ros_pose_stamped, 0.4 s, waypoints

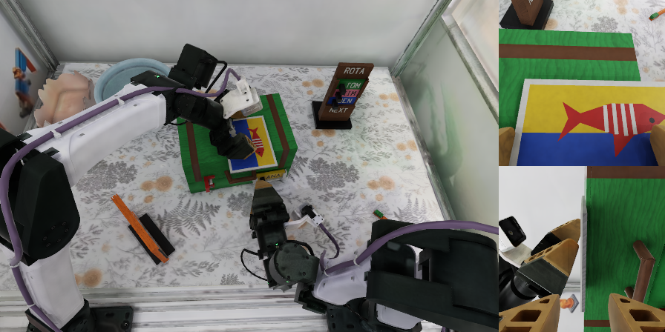R 239 -61 155, 98 17 0, 0 0 -100, 32. L 379 -38 167, 8 -75 -65, -98 -17 7, 93. Camera -5 1 702, 48 -7 -88, -4 -100 6
right_pose: {position: {x: 0.2389, y: -0.0614, z: 0.1550}, orientation: {x: -0.541, y: 0.454, z: -0.455, w: 0.543}}
right_gripper: {position: 0.0321}
left_pose: {position: {x: 0.3789, y: -0.0379, z: 0.1672}, orientation: {x: 0.705, y: -0.575, z: 0.296, w: 0.292}}
left_gripper: {position: 0.0930}

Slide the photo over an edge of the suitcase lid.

right_pose: {position: {x: 0.2714, y: -0.0470, z: 0.1533}, orientation: {x: -0.557, y: 0.445, z: -0.447, w: 0.540}}
right_gripper: {position: 0.0322}
left_pose: {position: {x: 0.3730, y: -0.0168, z: 0.1892}, orientation: {x: 0.716, y: -0.573, z: 0.271, w: 0.293}}
